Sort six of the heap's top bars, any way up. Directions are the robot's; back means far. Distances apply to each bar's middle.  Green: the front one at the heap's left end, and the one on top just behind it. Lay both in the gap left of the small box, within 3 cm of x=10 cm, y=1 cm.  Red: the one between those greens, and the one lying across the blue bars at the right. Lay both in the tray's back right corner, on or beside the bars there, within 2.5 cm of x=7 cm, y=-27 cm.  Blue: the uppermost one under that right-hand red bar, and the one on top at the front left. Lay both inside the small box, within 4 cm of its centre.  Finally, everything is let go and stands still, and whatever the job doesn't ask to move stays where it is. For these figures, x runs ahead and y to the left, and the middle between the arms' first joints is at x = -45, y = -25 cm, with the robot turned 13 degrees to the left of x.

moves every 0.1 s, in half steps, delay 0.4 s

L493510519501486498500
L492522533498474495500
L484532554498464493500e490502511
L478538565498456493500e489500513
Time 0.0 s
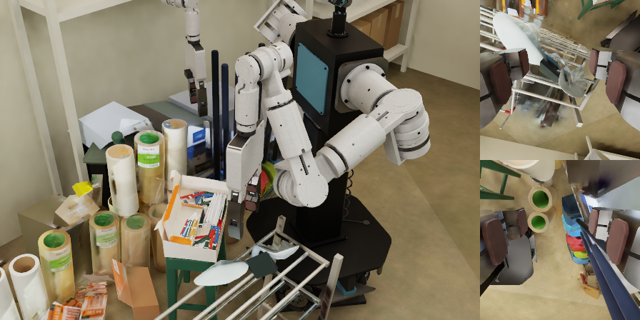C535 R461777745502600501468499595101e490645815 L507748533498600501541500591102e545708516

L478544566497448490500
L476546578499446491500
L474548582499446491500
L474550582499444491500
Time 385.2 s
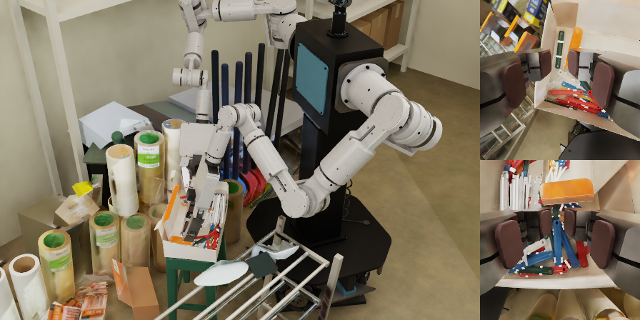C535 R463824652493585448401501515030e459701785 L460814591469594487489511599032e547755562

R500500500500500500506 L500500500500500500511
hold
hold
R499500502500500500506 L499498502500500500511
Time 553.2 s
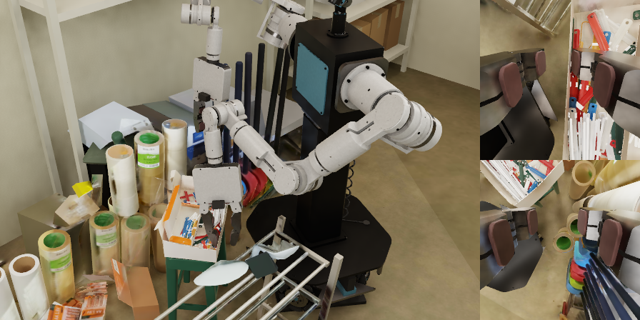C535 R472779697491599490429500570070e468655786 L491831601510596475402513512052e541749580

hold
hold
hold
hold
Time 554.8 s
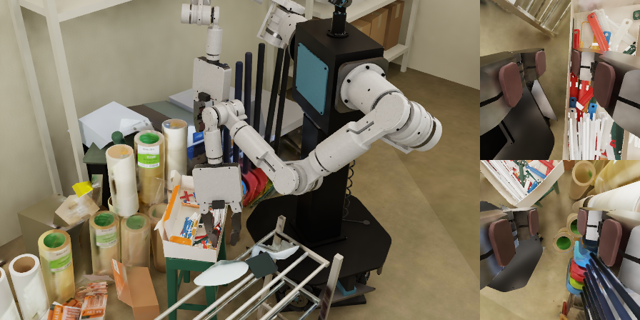C535 R472779697491599490429500570070e468655786 L491831601510596475402513512052e541749580

hold
hold
hold
L501500498
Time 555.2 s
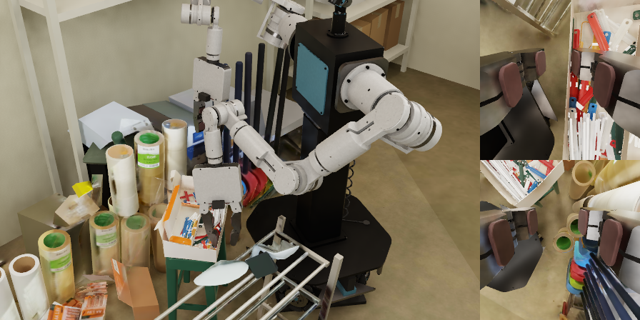C535 R472779697491599490429500570071e468655786 L491831601510596475402513512052e541749580

L501502498
hold
L500500500
L500500500
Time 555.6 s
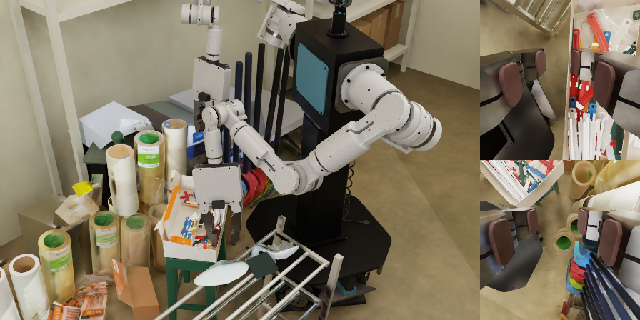C535 R472779697491599490429500570071e468655786 L491831601510596475402513512052e541749580

hold
hold
hold
hold
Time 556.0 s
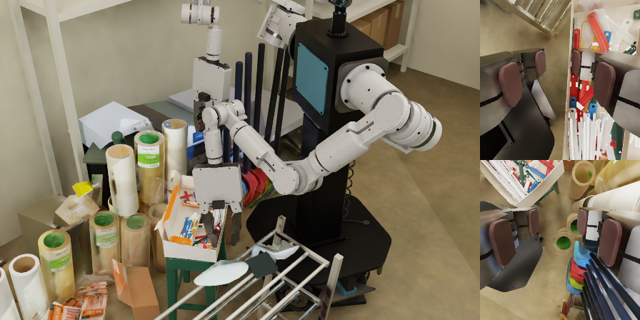C535 R472779697491599490429500570070e468655786 L491831601510596475402513512052e541749580

hold
hold
hold
hold
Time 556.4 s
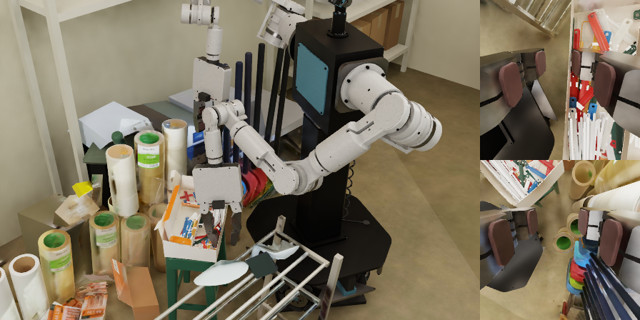C535 R472779697491599490429500570071e468655786 L491831601510596475402513512052e541749580

hold
hold
hold
hold
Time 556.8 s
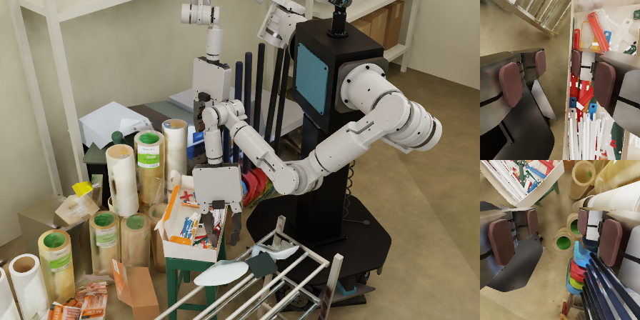C535 R472779697491599490429500570070e468655786 L491831601510596475402513512052e541749580

hold
hold
hold
hold
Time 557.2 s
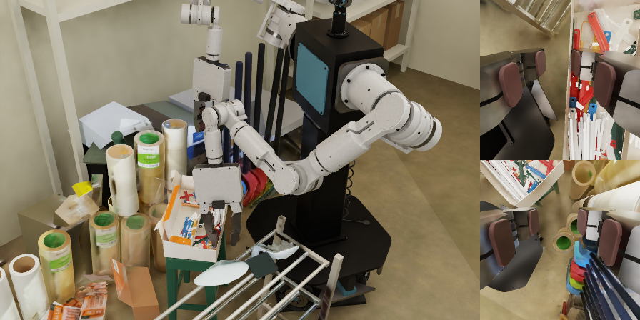C535 R472779697491599490429500570070e468655786 L491831601510596475402513512052e541749580

hold
hold
hold
hold
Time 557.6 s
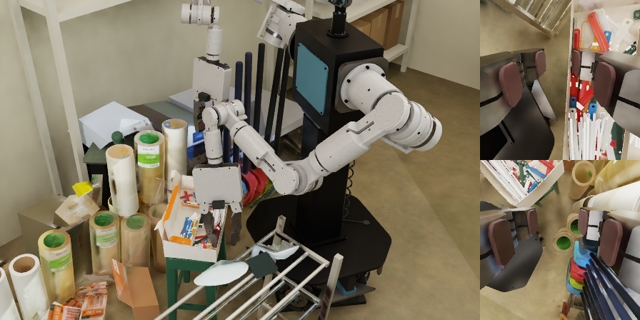C535 R472779697491599490429500570071e468655786 L491831601510596475402513512052e541749580

hold
hold
hold
hold
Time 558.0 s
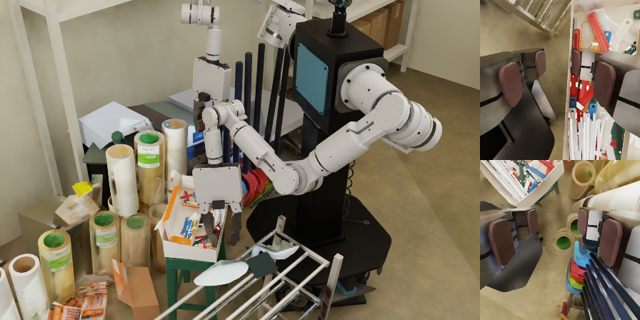C535 R472779697491599490429500570070e468655786 L491831601510596475402513512052e541749580

hold
hold
hold
hold
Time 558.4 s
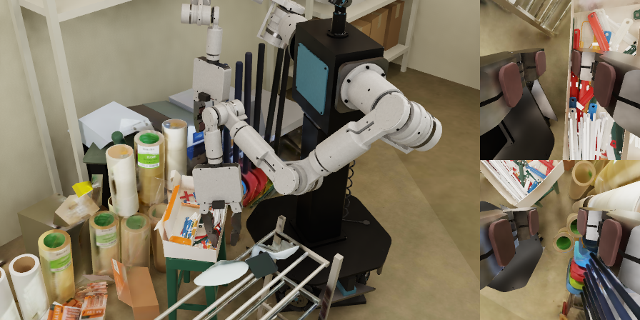C535 R472779697491599490429500570070e468655786 L491831601510596475402513512052e541749580

hold
hold
hold
L501502498
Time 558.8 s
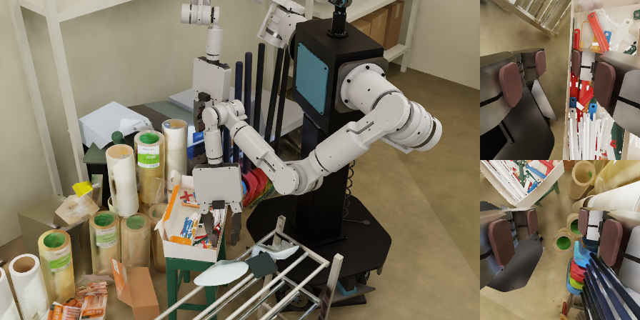C535 R472779697491599490429500570071e468655786 L491831601510596475402513512052e541749580

hold
L500500500
hold
L500498500
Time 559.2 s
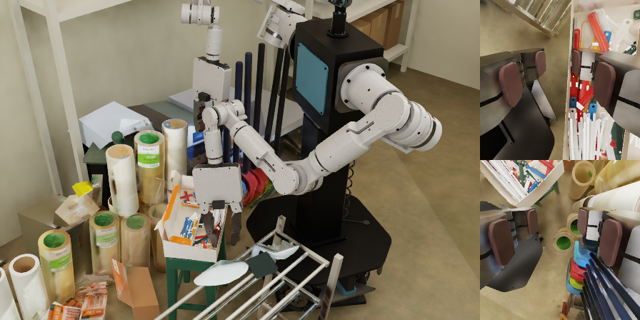C535 R472779697491599490429500570070e468655786 L491831601510596475402513512052e541749580

L500496500
hold
hold
hold
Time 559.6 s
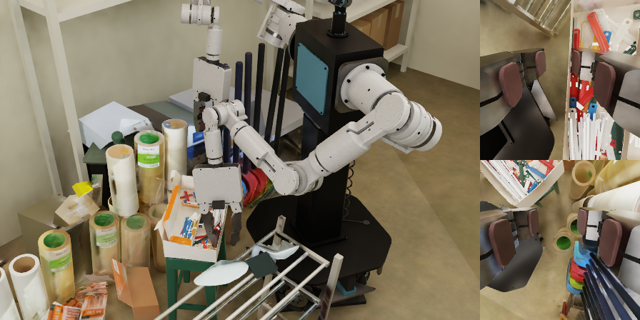C535 R472779697491599490429500570070e468655786 L491831601510596475402513512052e541749580

L502500501
L504500499
hold
L504500499
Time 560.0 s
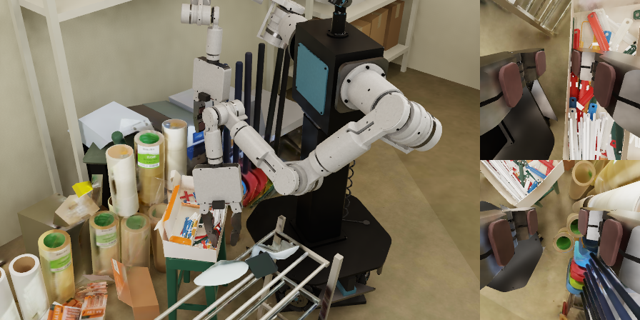C535 R472779697491599490429500570071e468655786 L491831601510596475402513512052e541749580

L504500499
hold
L503500499
L504500499
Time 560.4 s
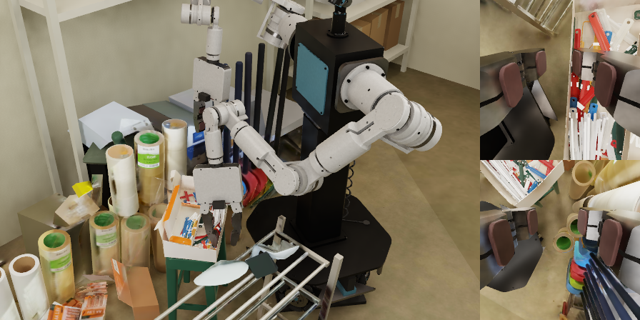C535 R472779697491599490429500570070e468655786 L491831601510596475402513512052e541749580

L504500499
L500500500
L500500500
hold
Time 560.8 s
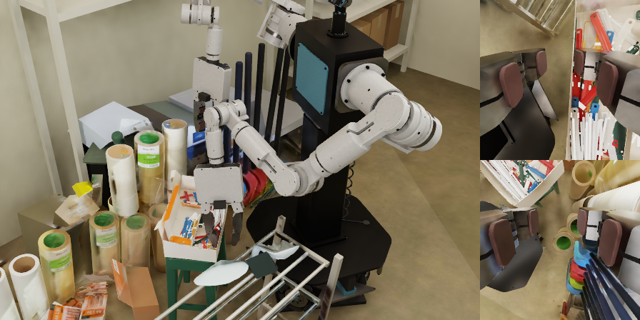C535 R472779697491599490429500570070e468655786 L492831601510596475402513512053e542750580

hold
hold
hold
hold
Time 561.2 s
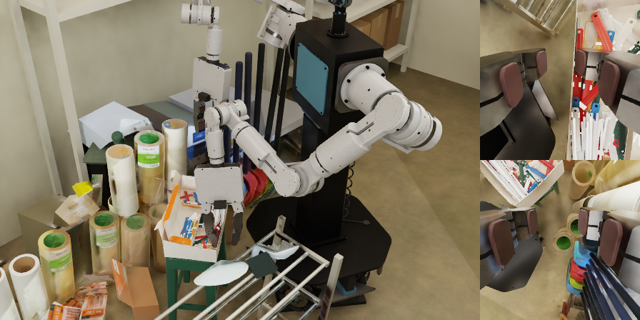C535 R472779697491599490429500570071e468655786 L492831601510596475402513512052e542750580

hold
hold
hold
hold
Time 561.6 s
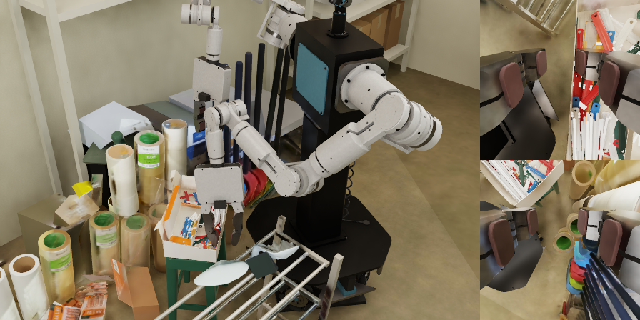C535 R472779697491599490429500570070e468655786 L492831601510596475402513512052e542750580

hold
hold
hold
hold
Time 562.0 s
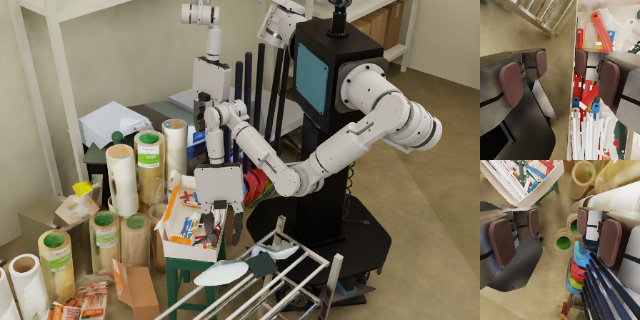C535 R472779697491599490429500570070e468655786 L492831601510596475402513512052e542750580

hold
hold
hold
hold
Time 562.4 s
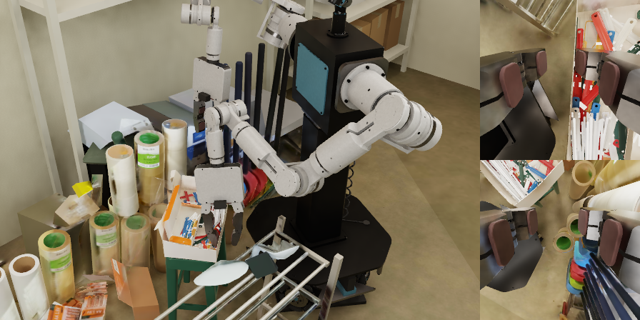C535 R472779697491599490429500570071e468655786 L492831601510596475402513512052e542750580

hold
hold
hold
hold
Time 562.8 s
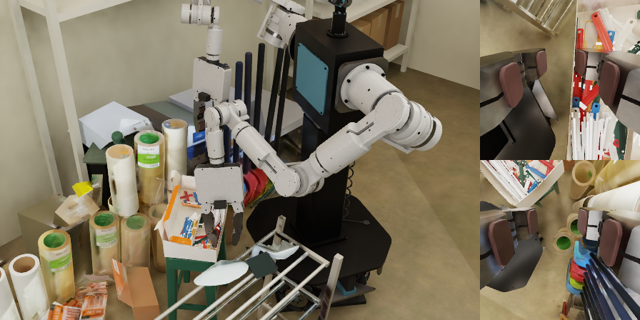C535 R472779697491599490429500570070e468655786 L492831601510596475402513512052e542750580

hold
hold
hold
hold
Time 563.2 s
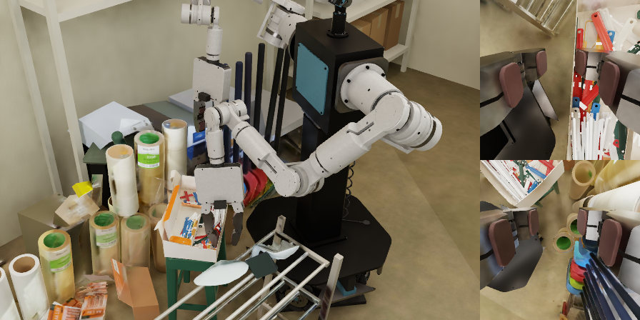C535 R472779697491599490429500570070e468655786 L492831601510596475402513512052e542750580

hold
hold
hold
hold
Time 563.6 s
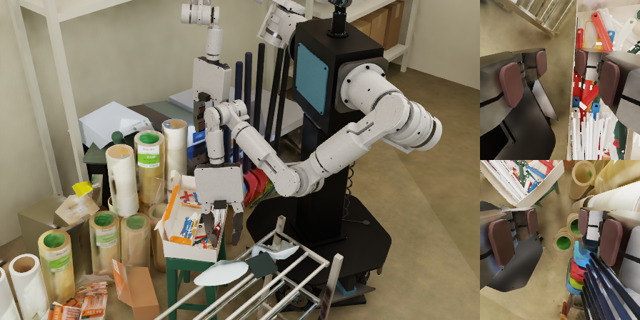C535 R472779697491599490429500570071e468655786 L492831601510596475402513512052e542750580

hold
hold
hold
hold
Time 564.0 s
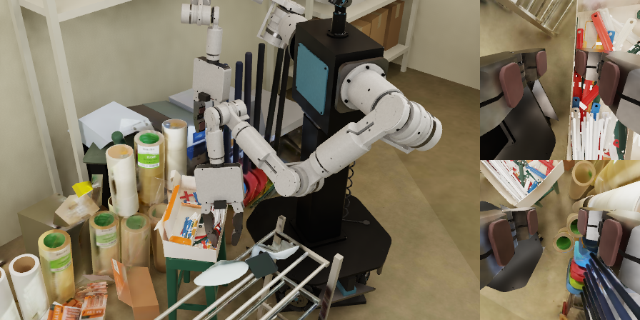C535 R472779697491599490429500570070e468655786 L492831601510596475402513512052e542750580

hold
hold
hold
hold
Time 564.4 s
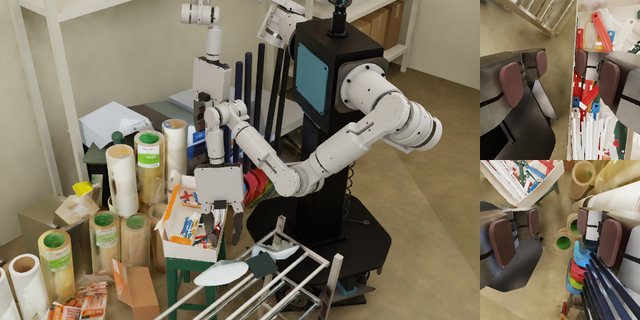C535 R472779697491599490429500570070e468655786 L492831601510596475402513512052e542750580

hold
hold
hold
hold
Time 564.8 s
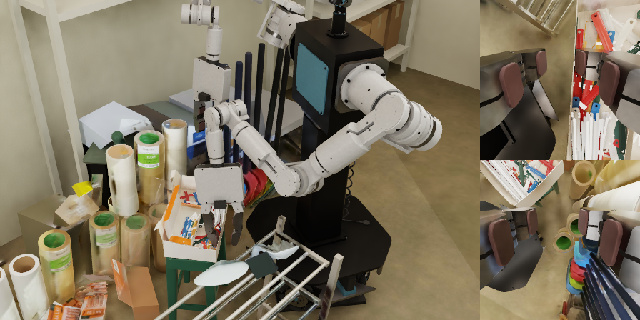C535 R472779697491599490429500570071e468655786 L492831601510596475402513512052e542750580

hold
hold
hold
hold
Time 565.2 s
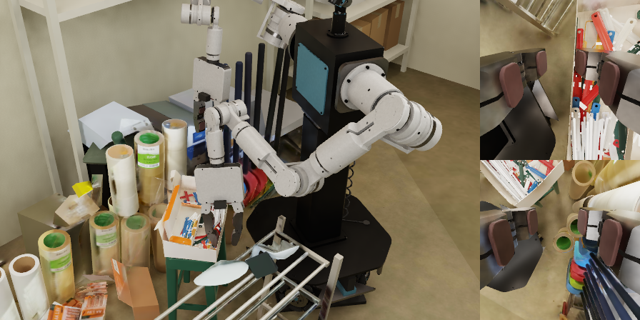C535 R472779697491599490429500570070e468655786 L492831601510596475402513512052e542750580

hold
hold
hold
hold
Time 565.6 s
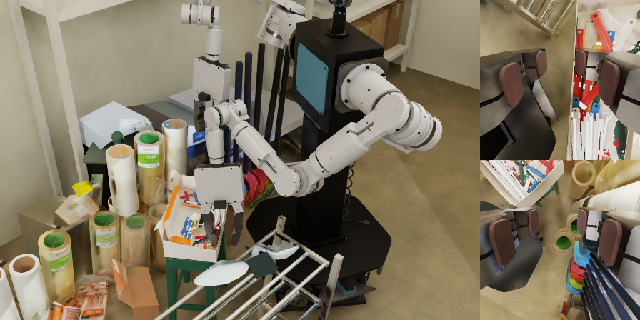C535 R472779697491599490429500570070e468655786 L492831601510596475402513512052e542750580

hold
hold
hold
L499500496
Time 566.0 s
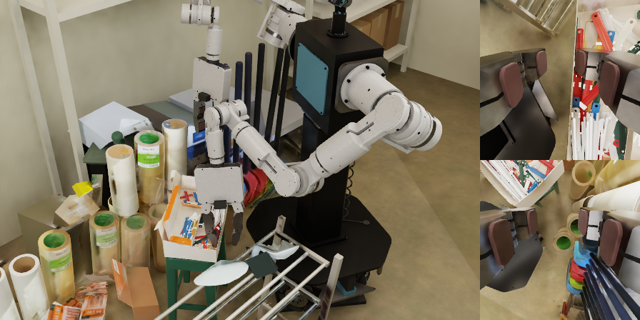C535 R472779697491599490429500570071e468655786 L492831601510596475402513512052e542750580

L499500491
L500500489
L499500491
L499500491
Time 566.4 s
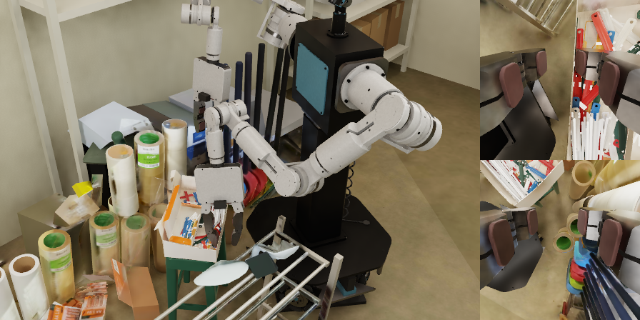C535 R472779697491599490429500570070e468655786 L492831601510596475402513512052e542750580

L497500490
L498500493
L500500494
L499498496
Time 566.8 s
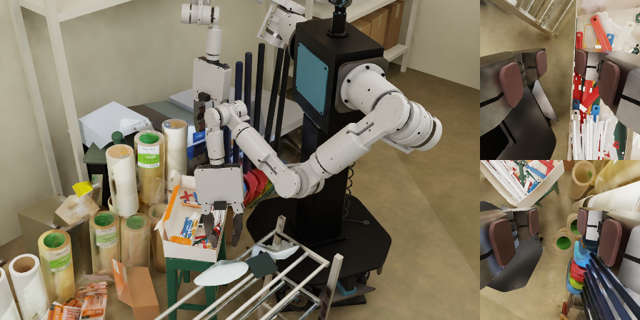C535 R472779697491599490429500570070e468655786 L492830600509596475402513512052e542750578

L499494496
L499492496
L499492497
L499490497
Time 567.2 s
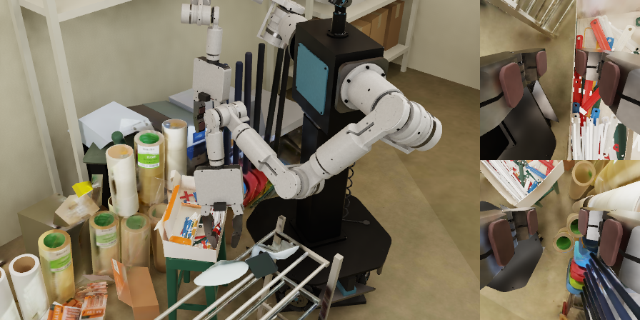C535 R472779697491599490429500570071e468655786 L492831598509596475402513512052e542751578

L499490497
L499490497
L500494500
hold
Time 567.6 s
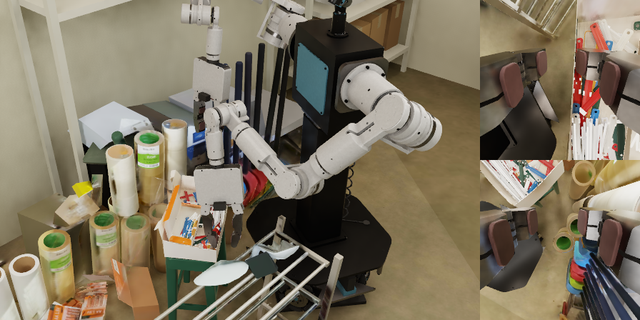C535 R472779697491599490429500570070e468655786 L492829597510596475402513512052e542750577

hold
hold
hold
hold
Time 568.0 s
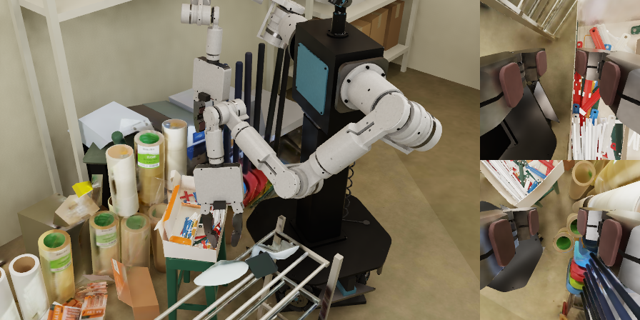C535 R472779697491599490429500570070e468655786 L492828597510596475402513512052e542750577

hold
hold
hold
hold
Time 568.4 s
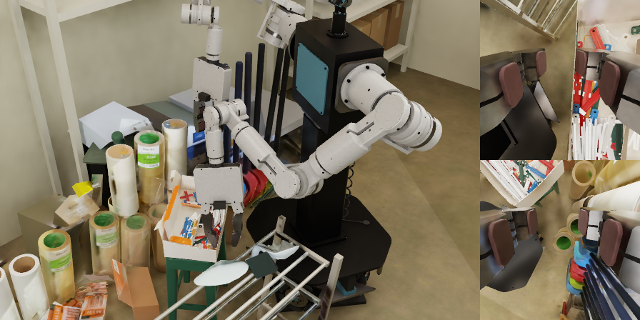C535 R472779697491599490429500570071e468655786 L492828597510596475402513512052e542750577

hold
hold
hold
hold
